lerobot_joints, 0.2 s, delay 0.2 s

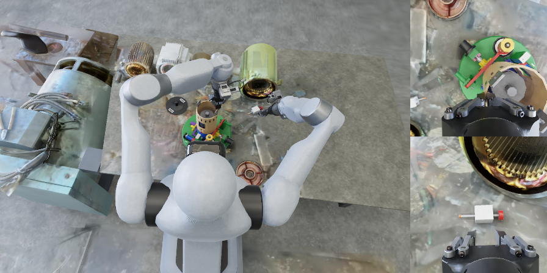R joints 46 58 -135 70 122 -9 -20, 644 -326 57, 44 22 -87, 45 -89 0, 35. L joints -54 -86 92 -68 -28 -22 71, 525 -56 255, -1 0 -100, -25 97 0, 4. Camera -170 2 1291, 46 0 -89, 2 -100 1
{"right_j1.pos": 45.6, "right_j2.pos": 57.8, "right_j3.pos": -134.8, "right_j4.pos": 69.7, "right_j5.pos": 121.5, "right_j6.pos": -8.8, "right_j7.pos": -20.2, "right_grip.pos": 39, "left_j1.pos": -53.9, "left_j2.pos": -86.3, "left_j3.pos": 91.6, "left_j4.pos": -68.2, "left_j5.pos": -28.1, "left_j6.pos": -21.5, "left_j7.pos": 71.3, "left_grip.pos": 4}

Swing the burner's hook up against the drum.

{"right_j1.pos": 45.6, "right_j2.pos": 57.8, "right_j3.pos": -134.8, "right_j4.pos": 69.7, "right_j5.pos": 121.5, "right_j6.pos": -8.8, "right_j7.pos": -20.2, "right_grip.pos": 40, "left_j1.pos": -53.9, "left_j2.pos": -86.3, "left_j3.pos": 91.6, "left_j4.pos": -68.2, "left_j5.pos": -28.1, "left_j6.pos": -21.5, "left_j7.pos": 71.3, "left_grip.pos": 24}
